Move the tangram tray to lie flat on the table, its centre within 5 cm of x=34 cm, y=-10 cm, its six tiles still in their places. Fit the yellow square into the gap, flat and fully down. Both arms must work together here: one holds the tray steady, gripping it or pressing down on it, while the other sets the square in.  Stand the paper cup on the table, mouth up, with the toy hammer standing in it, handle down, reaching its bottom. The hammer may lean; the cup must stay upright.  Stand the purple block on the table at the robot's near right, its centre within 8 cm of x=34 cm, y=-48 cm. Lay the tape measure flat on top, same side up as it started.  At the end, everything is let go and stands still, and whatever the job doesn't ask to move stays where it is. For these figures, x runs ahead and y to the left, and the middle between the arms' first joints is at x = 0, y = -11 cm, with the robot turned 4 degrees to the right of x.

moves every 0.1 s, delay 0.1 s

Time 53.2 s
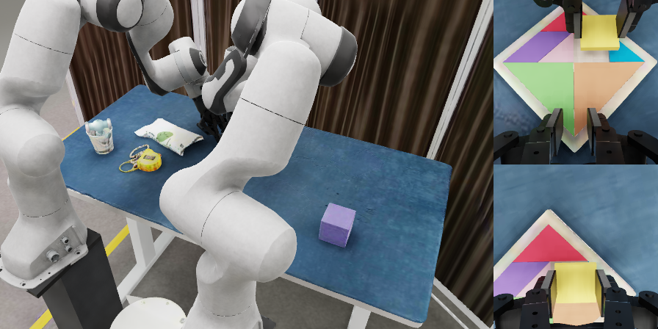C540 R497707512499600500435500424031e522576418 L485710529540585466436500424022e423576471

R501502504 L500504501
R502502501 L500504500
R501501501 L500504500
R501501501 L500504500
R501501501 L500504500
R501501501 L500504501
L500504500
L500504500
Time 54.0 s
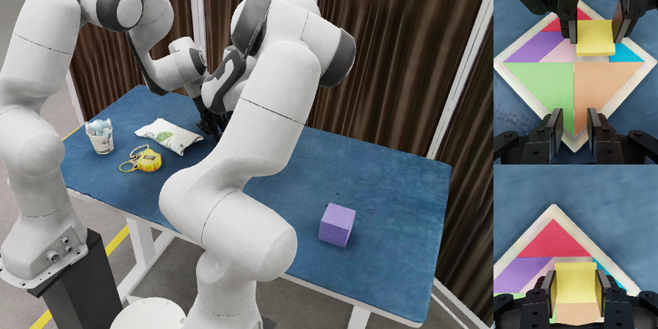C540 R497707512500600500436500423031e522577419 L485710529540585466436500424022e423576471

L500504500
L500504501
L500504501
R501503500 L500504500
R501506500500501500490 L500504500
R501505500 L500504500
R500504501 L500504500
R500502500 L500504500
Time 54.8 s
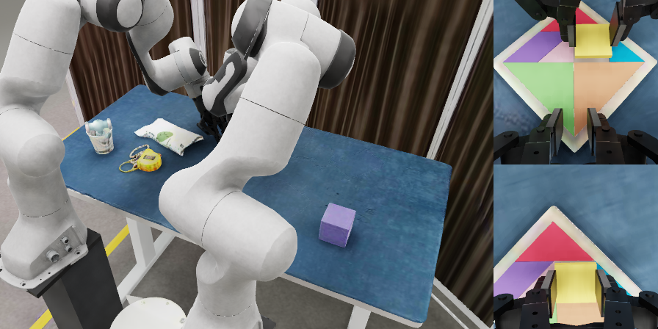C540 R497709512500600500435500424031e522578420 L485710529540585466436500424022e423576471

R499503500 L500504501
R499504500 L500504501
R500504500 L500504500
R501505501 L500504500
R500503501 L500504500
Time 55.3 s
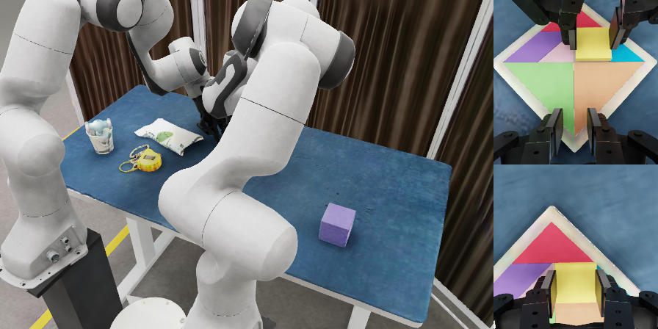C540 R497711512500600500435500424031e522579421 L485710529540585466436500424022e423576471

L500504501
L500504501
L500504500
L500504500
L500504500
L500504500
L500504500
R500499500 L500504501
L500504501
R500498500500500500514 L500504500
R500498499500500500511 L500504500
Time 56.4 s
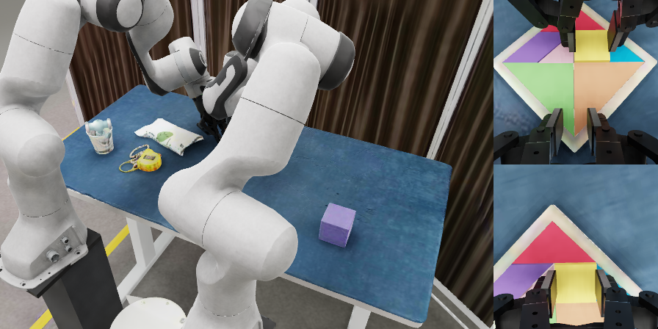C540 R497711513500600500435500424031e522579421 L485710529540585465436500424022e423576471

R500497499500500500511 L500504500
R500497499500500500506 L500504500
R500495500 L500504500
R500494500 L500504500
R500494499499501500470 L500504501
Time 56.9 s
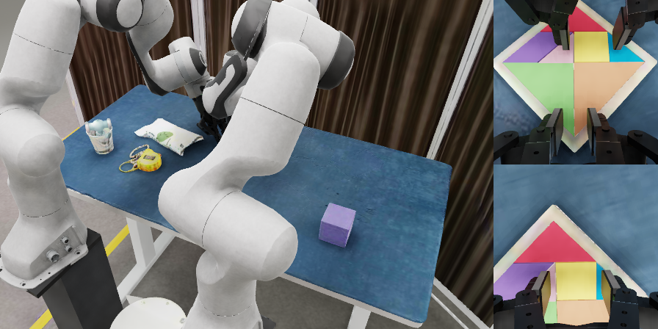C540 R497710513501600500435501424042e522579421 L485710529540585465436500424022e423576471

R500496498499500500470 L500504501
R499498499500500500473 L500504500
R500500500500500501482 L500504500
R500502499500500500490 L500504500
R500504499 L500504500
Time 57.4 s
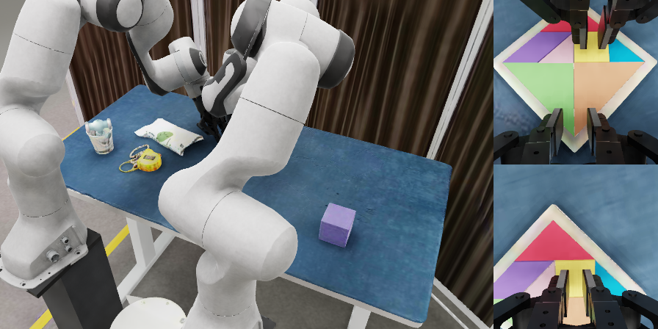C540 R497710512501600500435500424012e522579420 L485710529540585465436500424022e423576471

R499505500 L500504500
R500505501 L500504500
R501503501 L500504500
R501502501 L500504500
R500502501 L500504501
R500502501 L500504501
R501502501 L500504500
R501502501 L500504500
L500504500
L500504500
R500495501500498500500 L498493499502502500500
R501488501500496500500 L495482498503505501500
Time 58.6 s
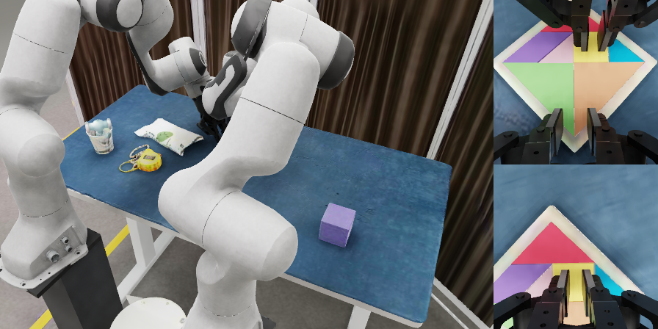C540 R497711512501600500436500423012e522579421 L485710529540585466435500424022e422574470

R501485502499489500500 L485477492506510502500
R502486502499484501500 L476479488507514503500
R502492505499482501500 L469488484508516503500
R504494506500481501500 L469491485508516503500
R504495508500482500500 L470491485508515503500
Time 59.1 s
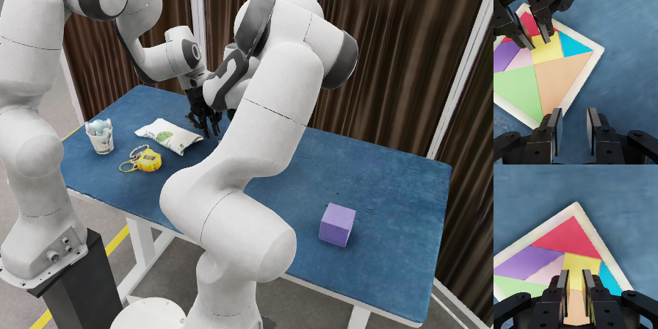C540 R498706514501600500460500409012e524578419 L473701524529590468418506443022e416566463

R504494508500482500500 L469492484509516503500
R504496508499481500500 L468493484509516503540
R504496508499481501500 L468494483509516503540
R505497509499482501540 L468494484509516503540
R505496509500482500540 L468495485509515503540
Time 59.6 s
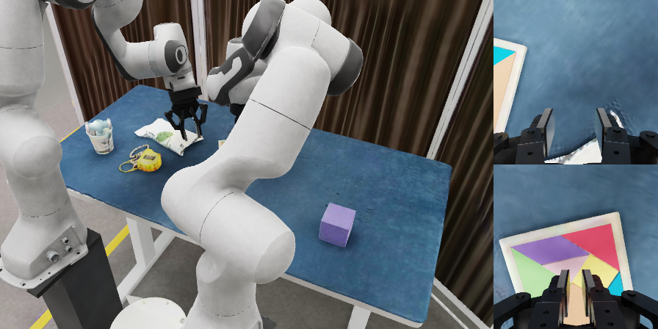C540 R500704519500600500493500400015e526581420 L457698516515596476404508472043e408558453

R504497509500481500540e502505503 L468496484508515503540
R503497508499481500540 L468497485508516503533
R505498509499482501540 L469497484509516503525
R505499510499482501540 L469498485509516503516
R504499509500482500537 L469499484509515502507
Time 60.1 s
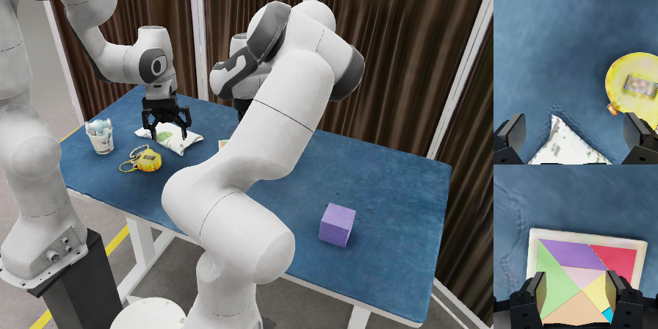C540 R503703523500600500528500404057e528584422 L442697508505599488400505502085e397553444

R504498507500484500528 L472500487508513502500
R502498505500489500520 L481500492505509501500
R503499505499490501512 L486501494504508502500
R503499505499489500500 L488503496504507501500
R502499505500490500500 L487504494504506501500
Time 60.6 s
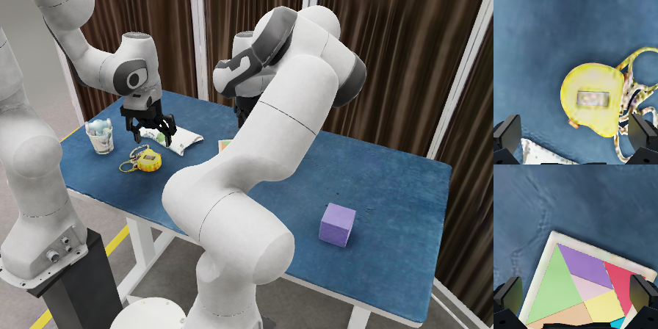C540 R504703526500600500550500413085e530587423 L432698503500600497402501521085e390550438

R502498504500492500500 L489503494503505501500
R502500504500490501500 L495500499502503501500
R504500506499487501500
R504500506499488500500
R502500506500488500500e499504504
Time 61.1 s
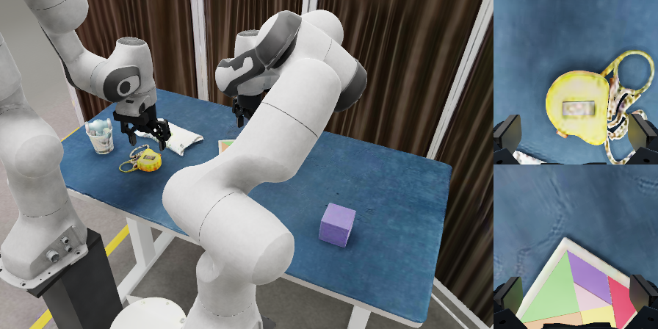C540 R506703529500600500566500425085e531590424 L429698502500600500403500525085e389550437

R501501506500487500500
R502502505500489501500
R502501503499495501500
hold
hold
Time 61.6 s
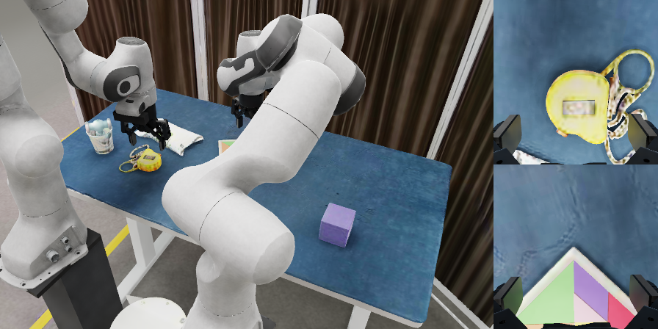C540 R507704530500600500576500435085e532592425 L429698502500600500403500525085e388550437

R499498500
hold
hold
hold
hold
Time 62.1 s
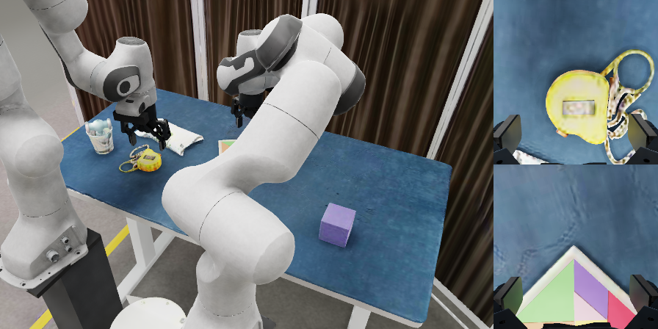C540 R506704530500600500576500435085e532593426 L429698502500600500403500525085e390551439

hold
R500512501 L499512501
R500524501 L499525501500502500500
R500529502 L499531502
R499524502 L501527502
R498513499 L502518503
R496510496 L501516502
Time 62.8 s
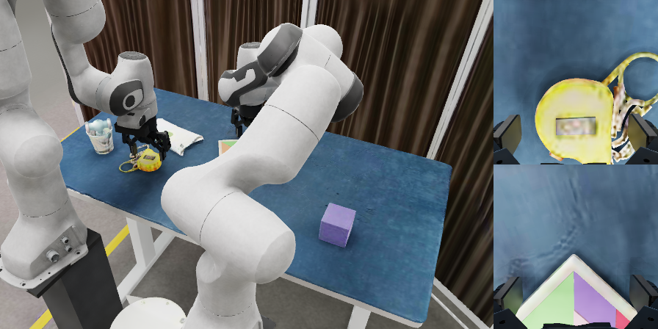C540 R506714530499600499576500435085e532597428 L429710502500600500404500526085e399553446

R494507493 L500511501
R493503491 L501505502
R493500489 L501500502500501499460
R494499487 L500500501500501500460
R490500480 L499501500500500500460
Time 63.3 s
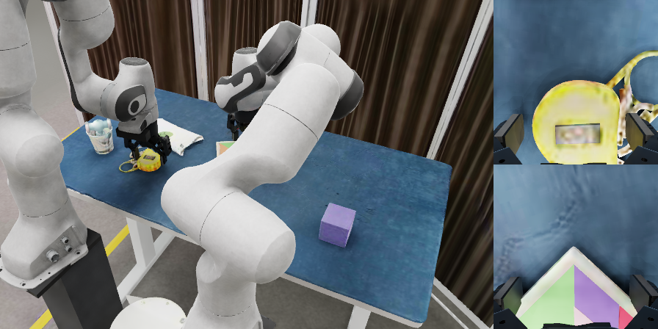C540 R502716525500600499576500435085e532594426 L429712502500600500404500527072e402555449

R487500473 L500501500500500500460
R483500467 L500501500500500500460
R484499467e493476488 L500501501500500500460
R490500478e493483492 L500501501500500500460
R490500478501499499500
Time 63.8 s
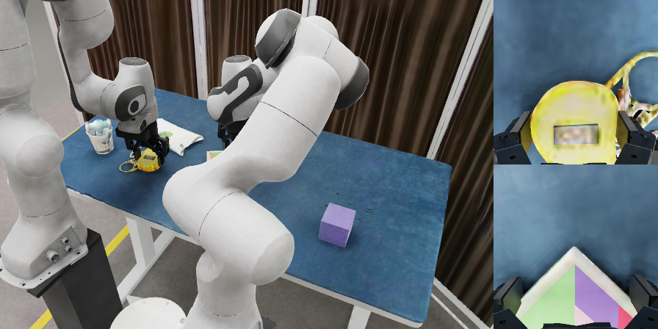C540 R495716511500600499576500435085e531586422 L429712502500600500404500527064e402555449

R487500475
R488501476
R489499476
R489499475
R489500476
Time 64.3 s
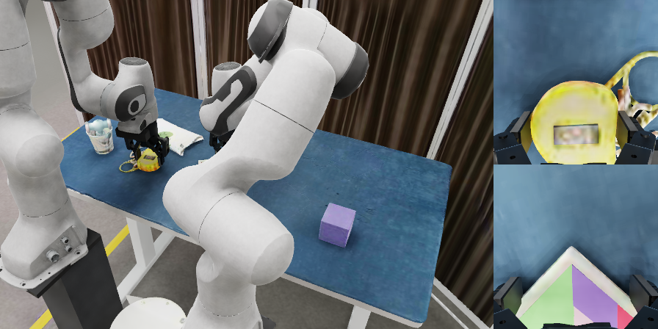C540 R489716499500600499577499436085e528580418 L429712502500600500404500527064e402555449

R489499479
R492499483
R490501480
R492500484
R495499490
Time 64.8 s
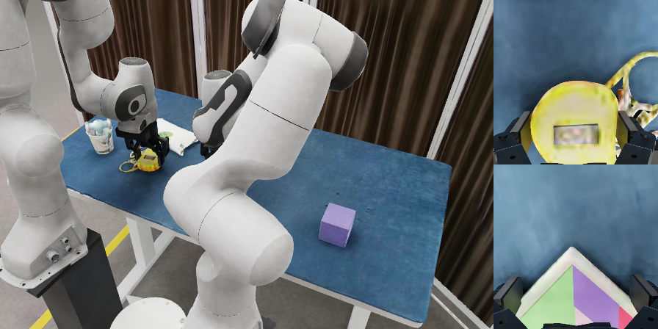C540 R484716489500600500577499436085e526575415 L429712502500600500404500527064e402555449

R496499491
R496500491
R497500492501499500500
R497500493
R497500493
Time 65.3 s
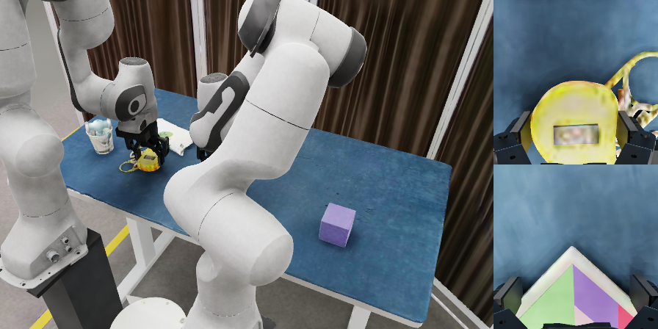C540 R482716485500600500577500437085e525574414 L429712502500600500404500527064e402555450

R497499493
R498499495
R499500497
hold
hold
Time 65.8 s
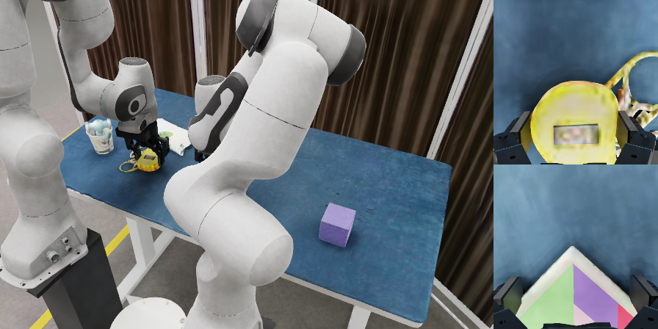C540 R481716483500600500577500437085e524572412 L429712502500600500404500527064e402555450

hold
R506489501
R512479503
R525476500500502500500
R531483496
R533489494499502501500
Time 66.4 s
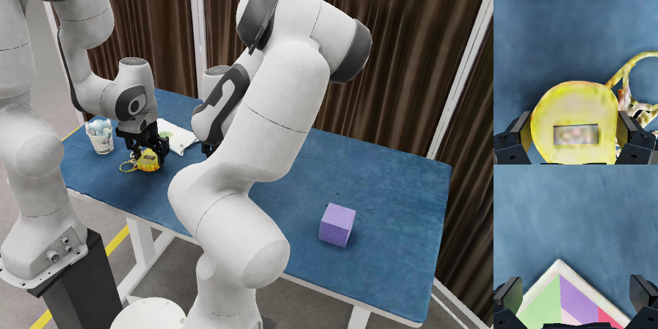C540 R490708484501600501576500435085e525568406 L429712502500600500404500527064e402555449

R521492498
R520491498 L503494499
R523491496499501500500 L505486497
R536488496500502500500 L507479496
R525492497 L504484496
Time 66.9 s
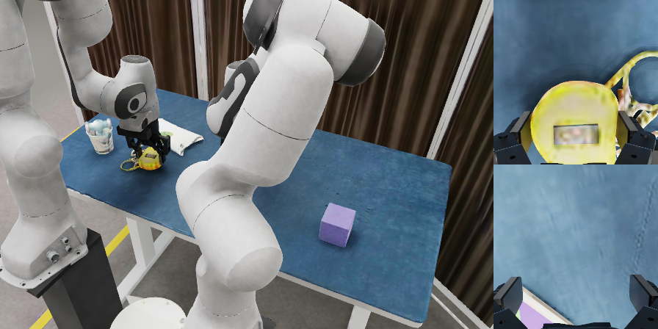C540 R505703483500600500574500433085e527565399 L431708502500600500404500527064e400554447

R520494496500501500500 L512489492
R523492495499502500500 L523489486
R537489495 L533484482
R525493496500501501500e497494490 L520487489
R520494496e494494492 L518491490
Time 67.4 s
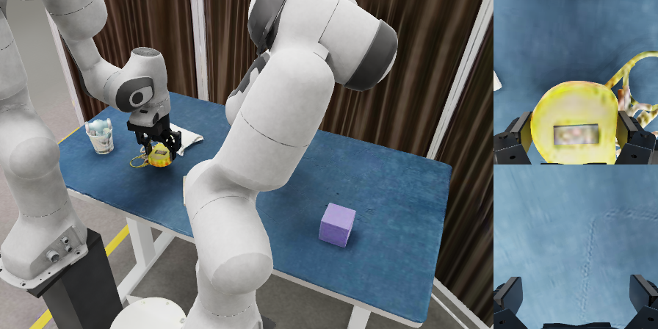C540 R519700481500600500572500430085e528562392 L441702496500600500404500527064e396551440

R523492495500502500500 L523492487
R536490493 L534489481
R525495494 L523492487
R521494495500501500500 L519493490
R523492494500502500500 L523493488
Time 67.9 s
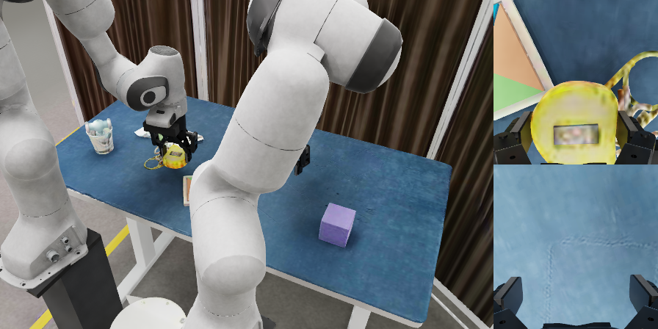C540 R531697478500600501570500429085e528560387 L452699490500600500404500527064e397551437

R535490491 L534491482
R525494493500501501500 L524493487
R519495494499502501500 L519495490
R522493493 L523495488
R535490490500502500500 L533493481
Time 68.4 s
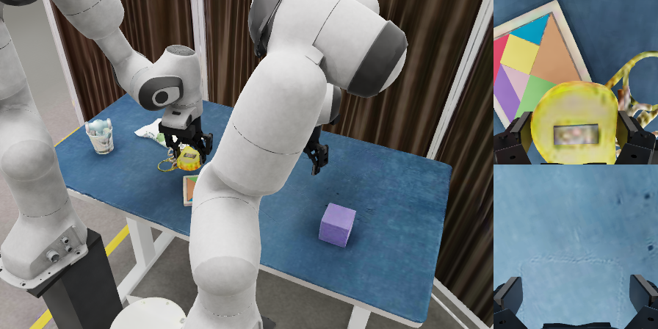C540 R546693474500600500568500426085e528559383 L466695483500600500404500527064e399551436

R525494492 L524495487
R519495492 L520495491
R522493491500501500500 L523494489
R534490487500503500500e495496494 L534493481
R524494490e496498497 L524496486
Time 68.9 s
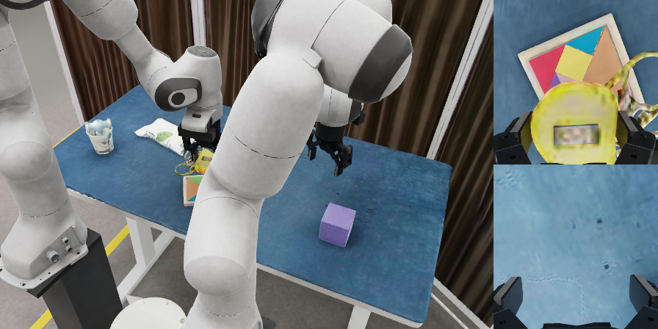C540 R561690469500600501565501424085e529559379 L481692475500600500404500527064e403552435

R518495491 L521496491
R522493489499501500500 L523495490
R533491484500502500500 L533493483
R523494489 L524496487
R518496490500501500500 L520496491
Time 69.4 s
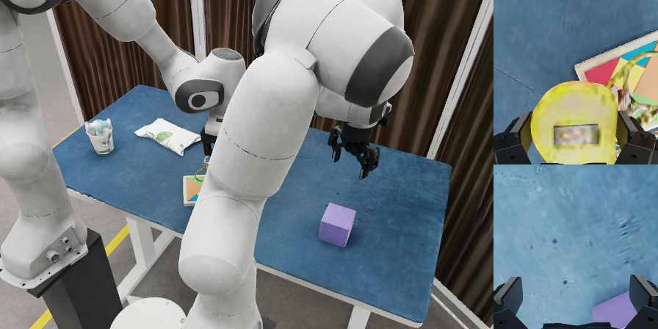C540 R574687462500600501563500422085e528558376 L494691468500600500404500527064e409554435

R522494487499502500500 L523495489
R532491482 L533494482
R523494487500501501500 L524496487
R517496489500501501500 L521496492
R520495486500502501500 L523495491
